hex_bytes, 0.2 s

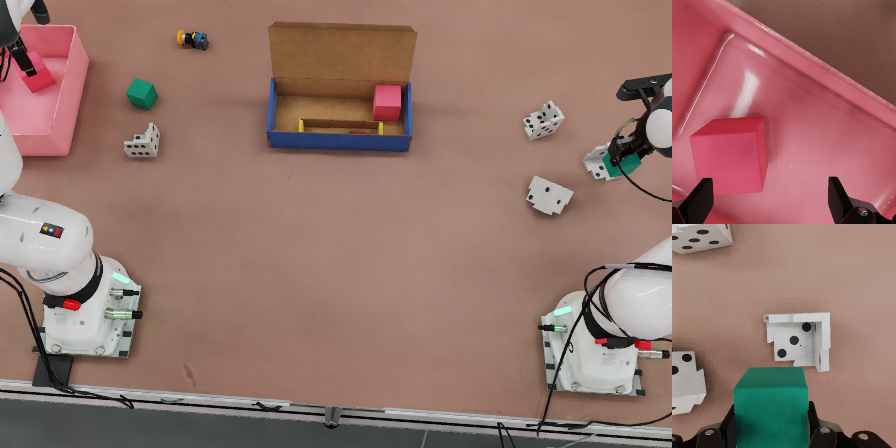R 649 1039 605, 0 100 0, 98 0 21, 51. L -709 1049 858, -6 100 -6, 51 -2 -86, 84. Camera 1166, 1 92 39, 100 -2 0

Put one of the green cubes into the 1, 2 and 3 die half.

80F803801800800800E198077D58228097F67E20D9
